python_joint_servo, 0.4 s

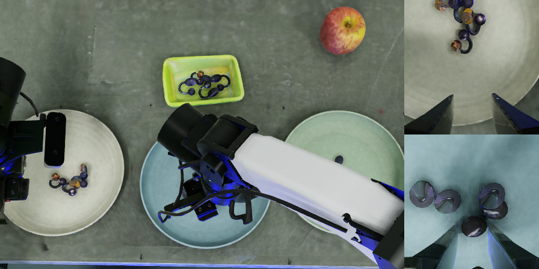R joints 52 113 78 -54 0 25, 226 -24 17, -1 0 -100, 44 -90 0, 24. L joints -10 84 58 -63 -1 76, 240 263 76, -1 0 -100, -100 -6 1, 30. Camera 26 6 866, 34 0 -94, 3 -100 1
right.servo_j([0.903, 1.965, 1.353, -0.945, 0.002, 0.439])
right.gripper.move(0.024)
left.servo_j([-0.177, 1.462, 1.016, -1.102, -0.013, 1.329])
left.gripper.move(0.030)

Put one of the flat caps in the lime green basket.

right.servo_j([0.907, 1.952, 1.394, -1.004, 0.008, 0.444])
right.gripper.move(0.009)
left.gripper.move(0.029)
